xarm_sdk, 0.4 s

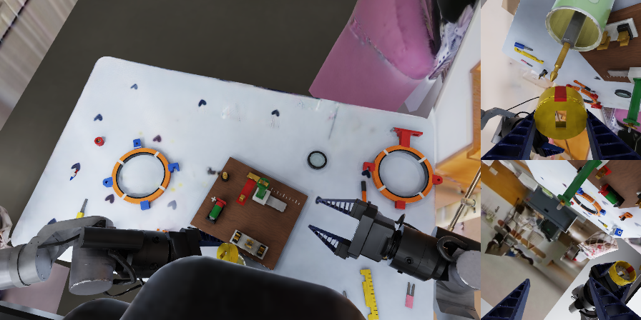R 315 -146 234, 28 93 -25, -78 6 -62, 64. L 191 33 185, 19 -75 -64, 77 52 -38, 52. Camera 140 -12 915, 36 8 -93, 23 -97 0
right.set_servo_cartesian([315.5, -145.5, 234.1, -112.2, 47.9, -33.5])
right.set_gripper_position(525)
left.set_servo_cartesian([190.6, 33.2, 185.4, -149.1, 42.2, 145.8])
left.set_gripper_position(425)

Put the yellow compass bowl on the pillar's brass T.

right.set_servo_cartesian([298.5, -150.8, 237.0, -106.0, 42.0, -26.6])
right.set_gripper_position(526)
left.set_servo_cartesian([199.2, -22.7, 214.0, -138.0, 49.9, 153.4])
left.set_gripper_position(89)
